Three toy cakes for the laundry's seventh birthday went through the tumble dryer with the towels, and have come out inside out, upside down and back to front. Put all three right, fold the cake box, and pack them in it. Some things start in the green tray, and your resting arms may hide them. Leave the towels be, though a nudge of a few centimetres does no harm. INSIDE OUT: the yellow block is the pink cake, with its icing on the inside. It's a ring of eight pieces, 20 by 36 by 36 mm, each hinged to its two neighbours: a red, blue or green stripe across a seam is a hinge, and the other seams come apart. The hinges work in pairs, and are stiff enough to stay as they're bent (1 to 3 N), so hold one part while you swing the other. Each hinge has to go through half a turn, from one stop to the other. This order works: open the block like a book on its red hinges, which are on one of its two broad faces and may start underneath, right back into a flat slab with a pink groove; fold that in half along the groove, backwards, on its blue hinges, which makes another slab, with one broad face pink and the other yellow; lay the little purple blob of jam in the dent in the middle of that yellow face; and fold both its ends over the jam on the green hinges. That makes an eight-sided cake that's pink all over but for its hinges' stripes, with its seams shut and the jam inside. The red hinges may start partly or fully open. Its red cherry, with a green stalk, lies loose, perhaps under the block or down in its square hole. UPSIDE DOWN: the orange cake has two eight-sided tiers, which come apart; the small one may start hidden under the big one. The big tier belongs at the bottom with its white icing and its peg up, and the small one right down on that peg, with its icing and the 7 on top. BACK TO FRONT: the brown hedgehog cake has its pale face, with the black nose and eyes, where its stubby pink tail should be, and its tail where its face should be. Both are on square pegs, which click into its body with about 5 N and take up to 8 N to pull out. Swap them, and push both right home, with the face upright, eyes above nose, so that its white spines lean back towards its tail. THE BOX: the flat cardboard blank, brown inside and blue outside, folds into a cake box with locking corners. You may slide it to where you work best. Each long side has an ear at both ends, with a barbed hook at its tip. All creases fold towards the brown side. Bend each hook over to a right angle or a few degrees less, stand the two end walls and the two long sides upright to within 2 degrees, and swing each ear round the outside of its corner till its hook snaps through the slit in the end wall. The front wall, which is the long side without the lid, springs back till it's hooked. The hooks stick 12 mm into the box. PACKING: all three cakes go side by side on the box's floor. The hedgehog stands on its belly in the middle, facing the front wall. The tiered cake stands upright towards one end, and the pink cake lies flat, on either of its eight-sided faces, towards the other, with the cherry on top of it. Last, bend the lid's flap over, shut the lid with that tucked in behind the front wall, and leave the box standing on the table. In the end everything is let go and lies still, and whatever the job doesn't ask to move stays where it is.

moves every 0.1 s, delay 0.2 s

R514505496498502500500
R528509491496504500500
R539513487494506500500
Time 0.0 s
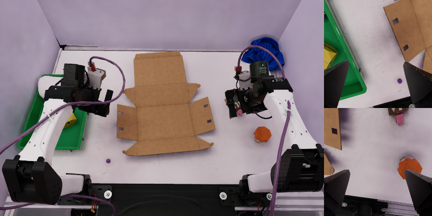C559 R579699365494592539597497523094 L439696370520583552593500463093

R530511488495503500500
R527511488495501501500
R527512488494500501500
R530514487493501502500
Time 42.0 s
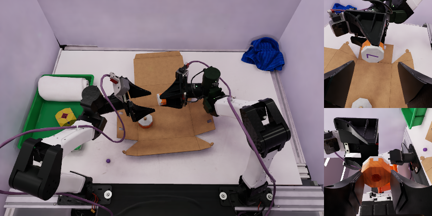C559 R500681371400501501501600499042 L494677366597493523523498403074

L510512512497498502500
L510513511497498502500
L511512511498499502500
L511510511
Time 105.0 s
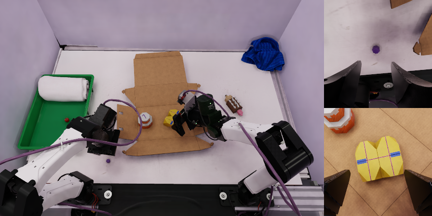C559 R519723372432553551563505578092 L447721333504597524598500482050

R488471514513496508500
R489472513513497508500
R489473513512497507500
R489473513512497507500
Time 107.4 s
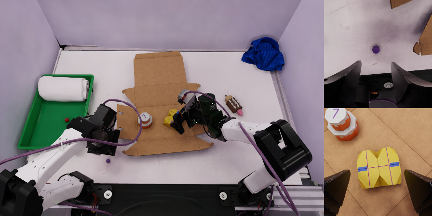C559 R516719374427545552558502581092 L447721333504597524598500482050

R497489505505500502500
R497489505505500502500
R497489505504500502500
R497489505504500502500
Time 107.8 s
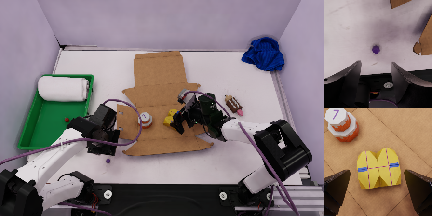C559 R516719374427544552558502581092 L447721333504597524598500482050

R498490504504500502500
R498490504504500502500
R497490504504500502500
R498490504504500502500
R498490504504500502500
R498490504504500502500
R497490504504500502500
R498490504504500502500
R498491504504500501500
R498492503503500501500
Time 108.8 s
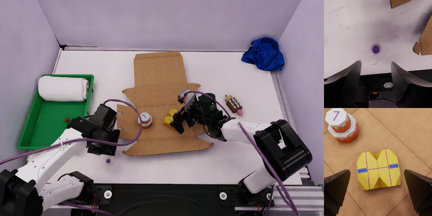C559 R516719375426543552558501581092 L447721333504597524598500482050

R498492503503500501500
R501501501503493501500
R505509500503486501500
R505510500503486501500
R502517497501489501500
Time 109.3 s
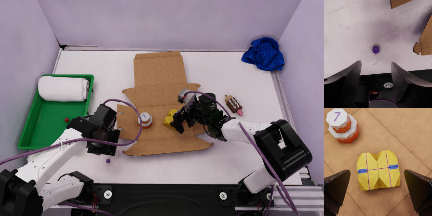C559 R516718375425542551557500582092 L447721333504597524598500482050

R496517494501492501500
R494516495502494501500
R495512497502497501500
R496509499502498501500
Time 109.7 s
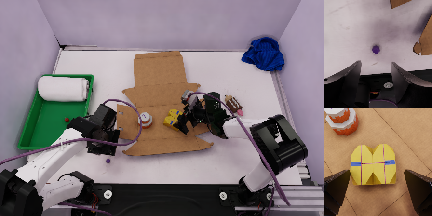C559 R519723375421542545550501587092 L447721333504597524598500482050

R496507500
R496508500
R497510499
R497511498
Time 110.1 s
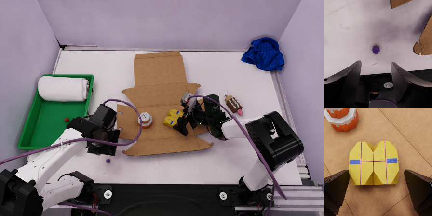C559 R518726375421541545549500587092 L447721333504597524598500482050

R497510499
R497507499
R497504499
R497501498
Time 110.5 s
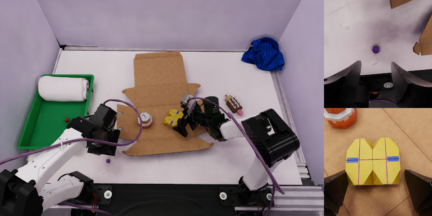C559 R518729375421541545549500587092 L447721333504597524598500482050

R497501498
R497502498
R498502498
R498502497
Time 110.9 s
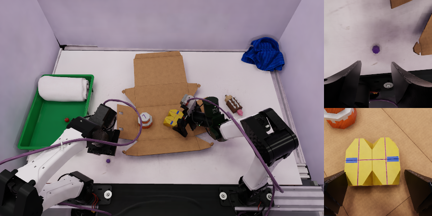C559 R518729375420541545549500587092 L447721333504597524598500482050

R498502497
R498503497
R498502497
R498502498
R498502498
R497502498
R497502498500498500460
R498502498500498500460
R498502498500499500460
R498502498500499500460
R497502498500499500460
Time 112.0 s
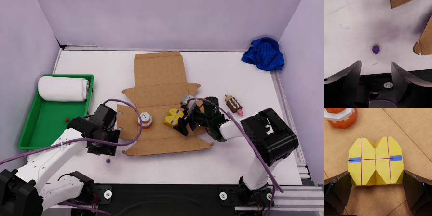C559 R518729375420540545549500587080 L447721333504597524598500482050

R498502498500499500460
R498502498
R498502498
R498502498
R498502498
R498502498
R498502499
R498502498
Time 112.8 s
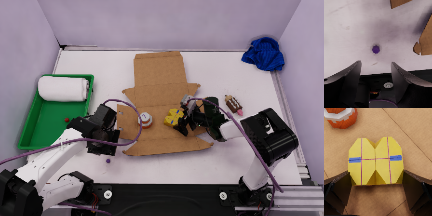C559 R518729375420540545549500587080 L447721333504597524598500482050

R498502498
R499502498
R499502498
R499502498
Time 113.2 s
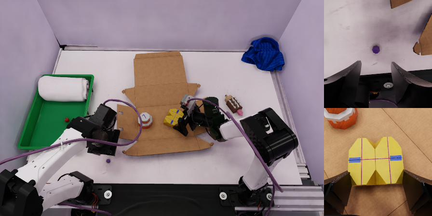C559 R518729375420540545548500587080 L447721333504597524598500482050

R499502498
R499502498
R499499496497506495490
R499495494494513492490
R500495493490519488490
R504496494487524486490
R507495501487528486490
R509496504487530486490
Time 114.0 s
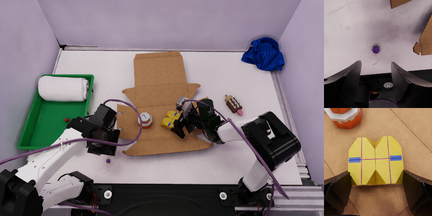C559 R515729371425547547553499585080 L447721333504597524598500482050

R511496503486532485490
R514497502486532485490
R515496501485532486490
R515497501484532487490
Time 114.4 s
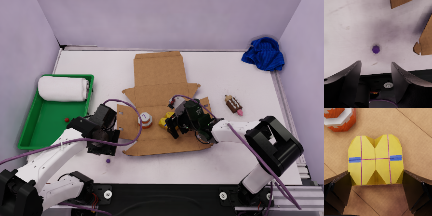C559 R513728370442561554569501573080 L447721333504597524598500482050

R514499501482532488490
R513500500482531489490
R515501497481531488490
R517503493480531488490
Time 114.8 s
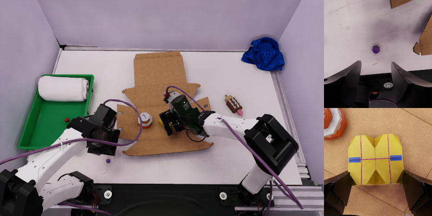C559 R512726370460573556583503555080 L447721333504597524598500482050

R518503491480531487490
R518502490480530486490
R518501490479529487490
R518500490478528489490
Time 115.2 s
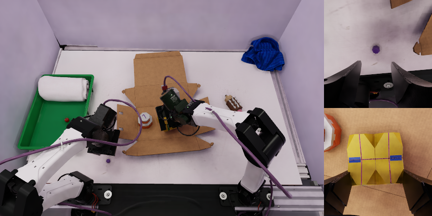C559 R510726370479585548595506531080 L447721333504597524598500482050

R519501488477527491490
R520501487475526492490
R519500486474526494490
R518498487473526495490
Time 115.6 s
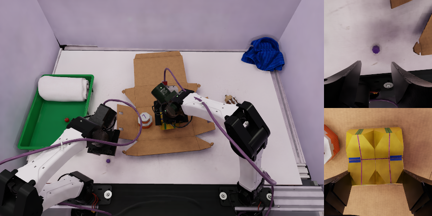C559 R508726370490592538599506513080 L447721333504597524598500482050

R518498486473525495490
R517497485472525494490
R517496485471520495490
R517494485469516496490
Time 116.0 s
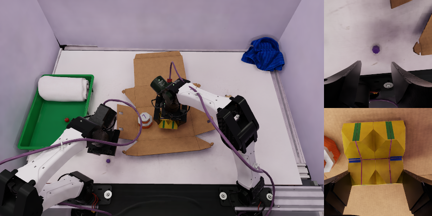C559 R508727370494598519599507492080 L447721333504597524598500482050

R518492486468511498490
R519491486466507499490
R517493482474504498490
R516495477481502497490
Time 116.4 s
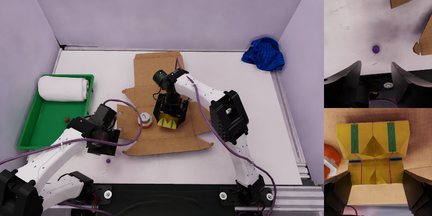C559 R507727371492600497597507477080 L447721333504597524598500482050

R514499474485501496490
R512502476487501497490
R511504478487501497490
R511506479487500497490
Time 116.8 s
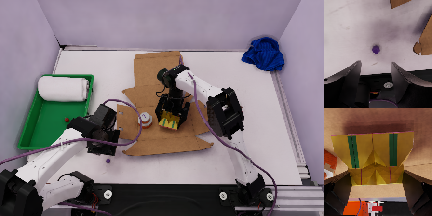C559 R509729369490598483596505474080 L447721333504597524598500482050

R511507482488500497490
R511508484488500497490
R511509485488501497490
R511509486488501497490
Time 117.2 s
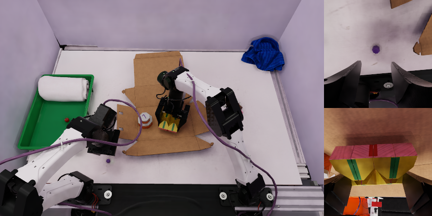C559 R509731367489597477597505475080 L447721333504597524598500482050

R511510486488501497490
R511510487488501496490
R511510487489501495490
R511510486490500494490
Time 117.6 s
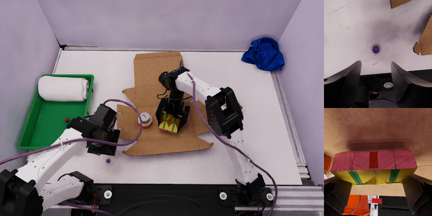C559 R509731367487596475596507474080 L447721333504597524598500482050

R511510487491500494490
R511510487491500494490
R511510486491500494490
R511510487491500494490
R511510487491500494490
R511510487491500494490
R511510487491500494490
R511510487491500494490
R511510487491500494490
R511510487491500494490
R511510487491500494490
R511510487491500493490
R511510487491500493490
R511510487491500493490
R511510487492500494490
